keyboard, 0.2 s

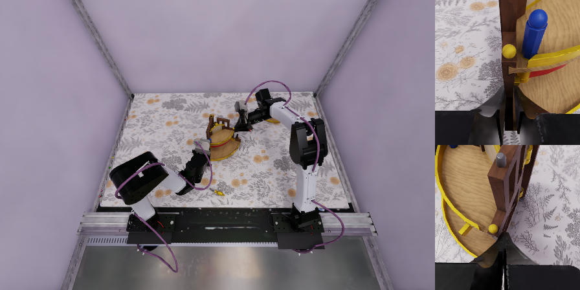R 68 747 531, -91 40 -9, -9 2 100, 0. L -64 793 442, 23 22 95, 97 0 -24, 10. Camera 858, -2 86 51, 100 2 0

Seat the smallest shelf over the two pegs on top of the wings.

R> a2 s1 L> x10
